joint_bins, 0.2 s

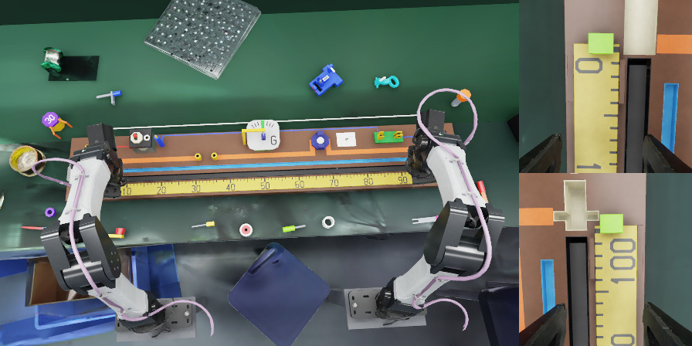R joints -13 111 77 -52 20 77, 348 -445 76, 0 -35 -94, -100 1 -1, 48. L joints 11 112 78 -53 -20 -78, 352 435 73, -1 35 -94, 100 0 -1, 49. Camera 81 24 1084, 27 -1 -96, -5 -100 0

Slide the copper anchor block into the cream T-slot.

128 129 127 129 128 128 135 128 127 129 126 128 130 130
